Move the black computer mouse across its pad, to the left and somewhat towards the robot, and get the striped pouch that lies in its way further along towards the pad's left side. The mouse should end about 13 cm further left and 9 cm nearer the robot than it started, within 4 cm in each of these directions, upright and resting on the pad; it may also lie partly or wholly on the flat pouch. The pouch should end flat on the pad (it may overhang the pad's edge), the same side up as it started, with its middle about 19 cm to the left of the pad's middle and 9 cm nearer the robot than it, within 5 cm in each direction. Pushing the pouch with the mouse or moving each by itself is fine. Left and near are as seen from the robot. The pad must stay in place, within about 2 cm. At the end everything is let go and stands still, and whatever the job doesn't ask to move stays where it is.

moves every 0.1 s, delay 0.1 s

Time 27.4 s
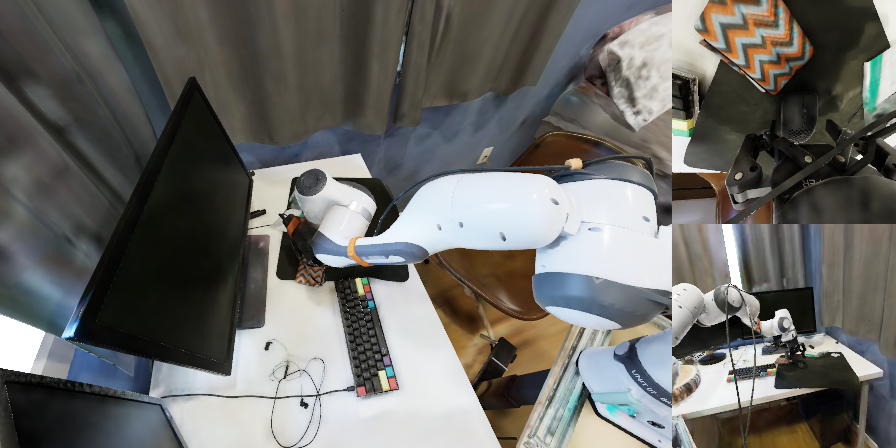C552 R497678374511596525442486580083e585570298

R500438483
R502447485
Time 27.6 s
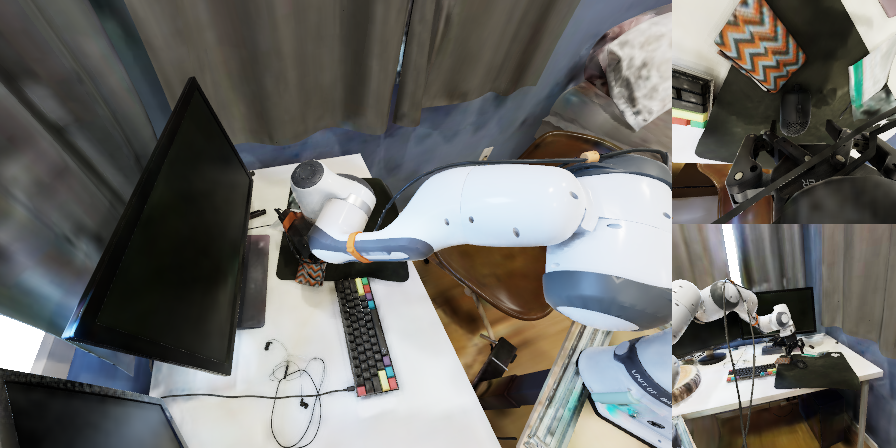C552 R495669372510596524442486580083e586566297

R504459489
R507476495
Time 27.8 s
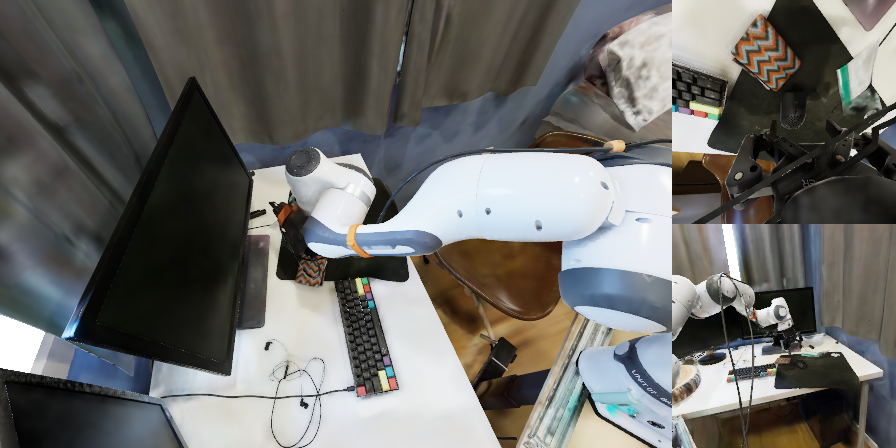C552 R494662369510597524442486580083e587562296

R508490499501500497500
R509497502501500497500
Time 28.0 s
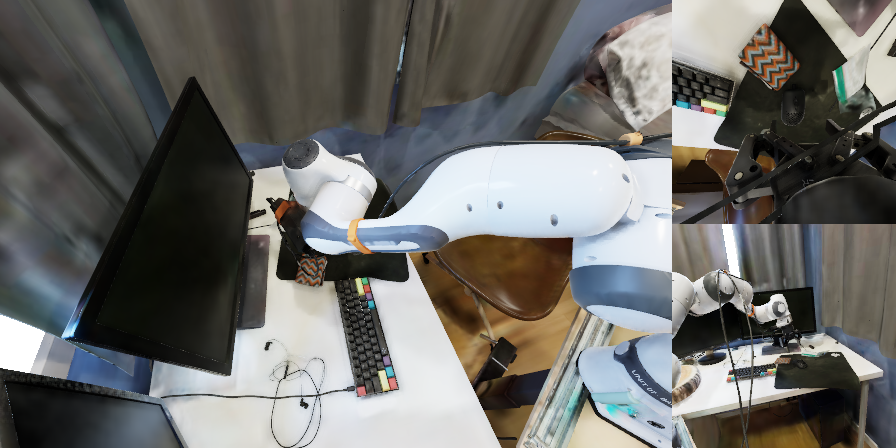C552 R494659368510597523442487581083e587560295

R508499503501500497500
R506498503501500497500
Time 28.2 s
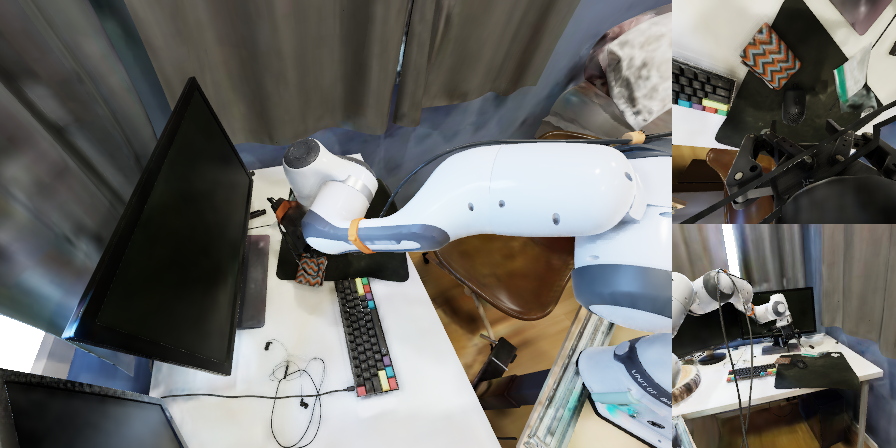C552 R495660368511597523442487581083e587560295

R504496503
R504496503
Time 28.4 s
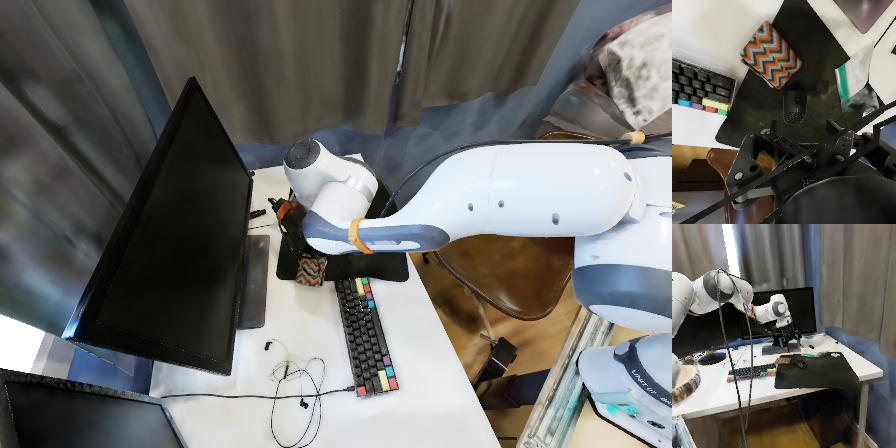C552 R495660368511597523442487581083e587560295

R504496503
R504496503
R504496503
R504496503
R503496502
R501496502
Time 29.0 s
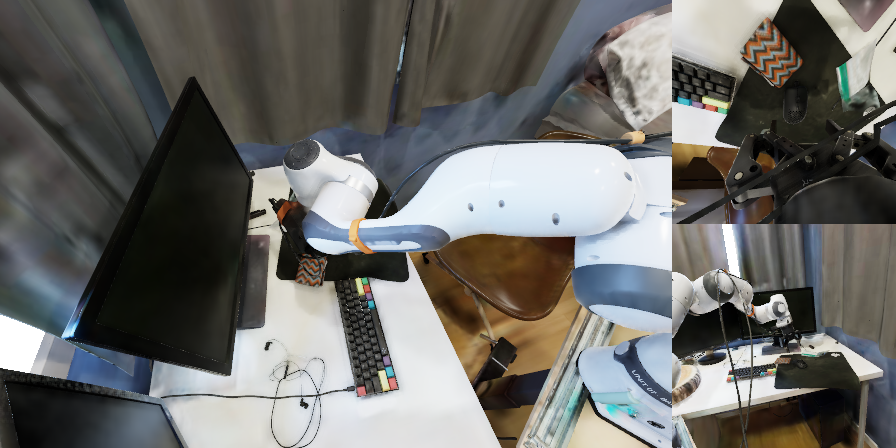C552 R496660369512596523442488580083e587560295

R500497501
R499498501
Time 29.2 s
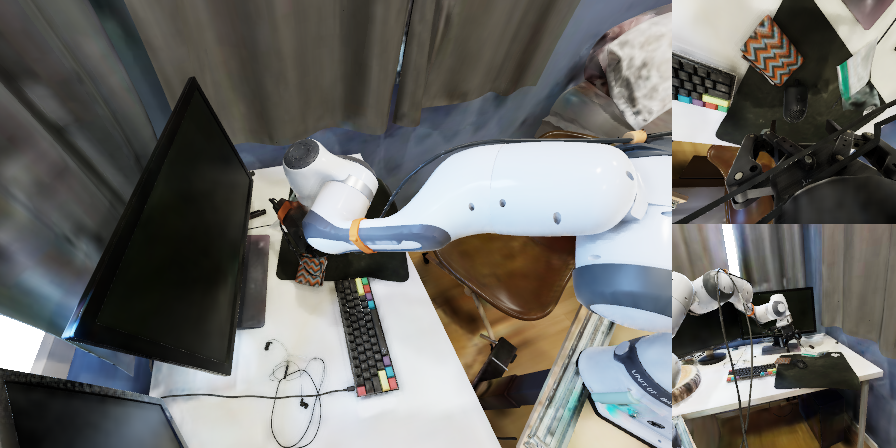C552 R496659369512596523442488580083e588559295

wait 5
R498499500
R498499500
hold
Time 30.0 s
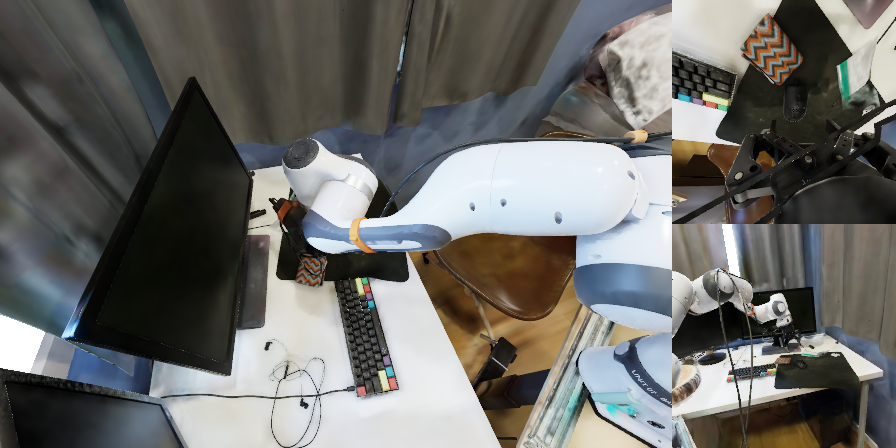C552 R496659369513596524442488580083e588559295

hold
hold
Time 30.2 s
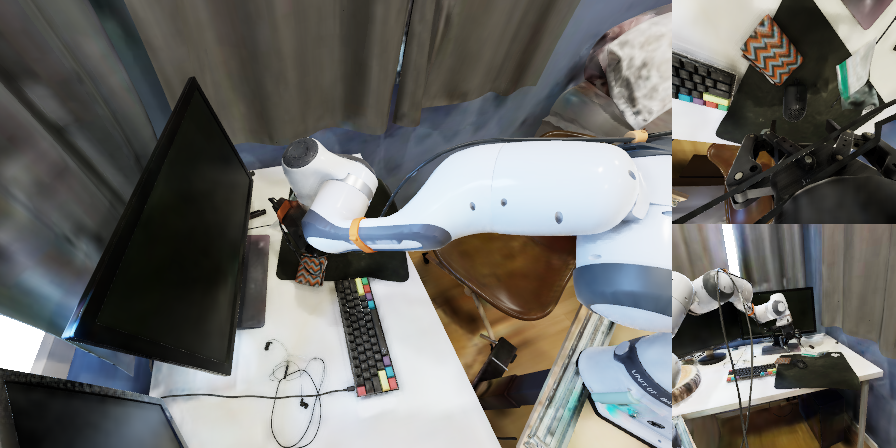C552 R496659369513596524441488580083e588559295

hold
R499502500
R499502500
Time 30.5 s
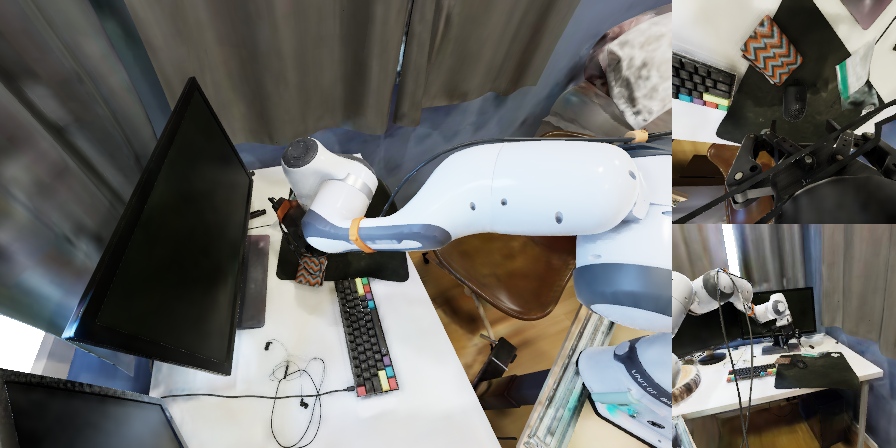C552 R496659369513596524442488580083e588559295

R499502500
R499502500
R499502500
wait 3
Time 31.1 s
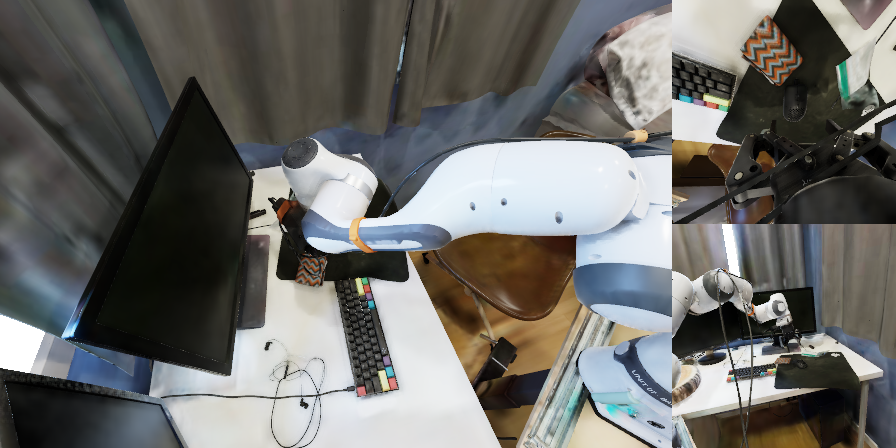C552 R496659369513596524442488581083e588559295

hold
hold
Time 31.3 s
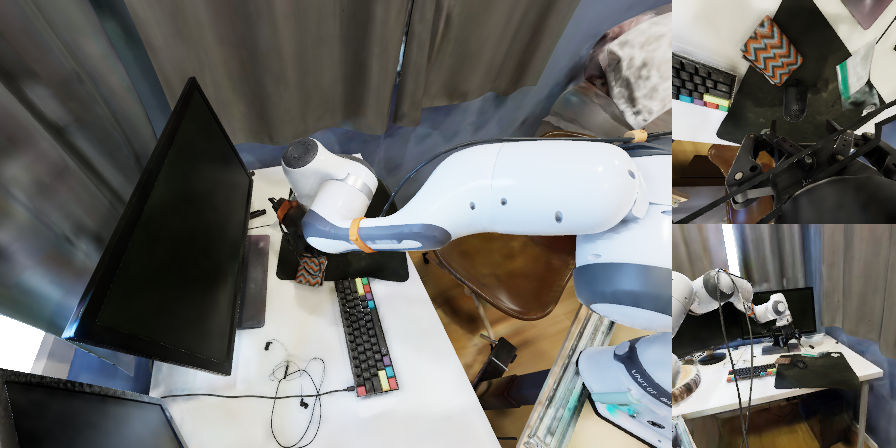C552 R496659369513596523442488581083e588559295

hold
hold
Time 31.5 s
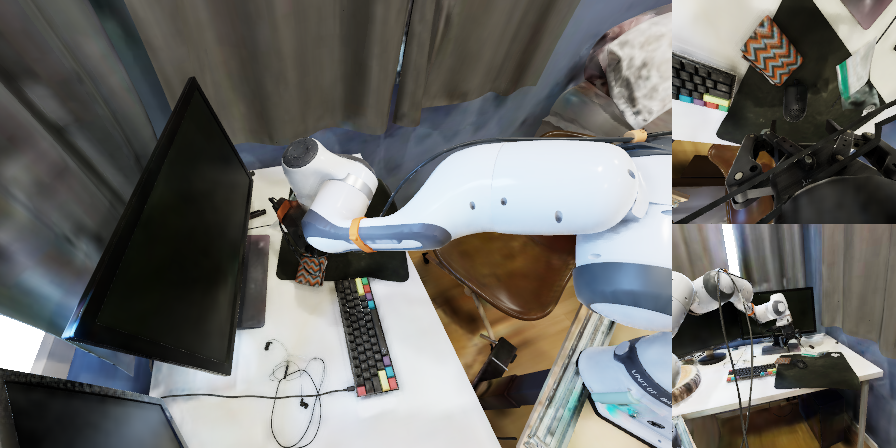C552 R496659369513596523442488581083e588559295

done
